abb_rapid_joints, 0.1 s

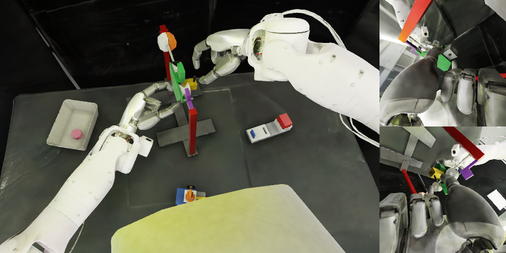R joints 93 -43 4 84 -68 23 -13, 548 -62 284, -9 49 -87, -100 -6 7, 35, tips -52 -73 199, -47 -117 199, -27 -77 97, -7 -79 92, 11 -86 82. L joints 46 -33 27 73 -53 -11 23, 533 17 206, 11 -99 0, 99 11 -9, 43, tips -52 67 197, -51 120 197, -27 78 98, -6 80 93, 13 86 84. Camera 171 32 800, 41 -7 -91, -17 -99 0
T_ROB_R: MoveAbsJ [92.8,-42.8,3.5,83.5,-68.3,23.4,-13.1], vmax, fine, tool0;
T_ROB_R: g_MoveTo 35.4;
T_ROB_R: Set_thumb [-51.6,-73.1,199.4];
T_ROB_R: Set_index [-47.4,-116.6,198.7];
T_ROB_R: Set_middle [-27.2,-76.9,96.7];
T_ROB_R: Set_ring [-7.4,-79.1,91.7];
T_ROB_R: Set_little [11.3,-86.3,81.5];
T_ROB_L: MoveAbsJ [46.4,-32.8,26.8,73.2,-52.5,-11.0,23.2], vmax, fine, tool0;
T_ROB_L: g_MoveTo 43.3;
T_ROB_L: Set_thumb [-52.2,66.8,197.2];
T_ROB_L: Set_index [-51.1,119.9,196.8];
T_ROB_L: Set_middle [-26.6,77.9,98.5];
T_ROB_L: Set_ring [-5.5,79.6,93.5];
T_ROB_L: Set_little [12.5,85.5,84.1];

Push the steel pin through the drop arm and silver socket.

T_ROB_R: MoveAbsJ [93.1,-43.1,3.7,83.6,-68.2,23.8,-13.0], vmax, fine, tool0;
T_ROB_R: g_MoveTo 38.0;
T_ROB_R: Set_thumb [-51.6,-73.2,199.4];
T_ROB_R: Set_index [-47.1,-115.7,198.5];
T_ROB_R: Set_ring [-7.5,-79.2,91.5];
T_ROB_L: MoveAbsJ [46.2,-32.8,27.2,73.3,-52.9,-11.0,23.1], vmax, fine, tool0;
T_ROB_L: g_MoveTo 46.1;
T_ROB_L: Set_thumb [-52.2,66.9,197.2];
T_ROB_L: Set_index [-51.1,119.8,196.8];
T_ROB_L: Set_ring [-5.4,79.5,93.6];
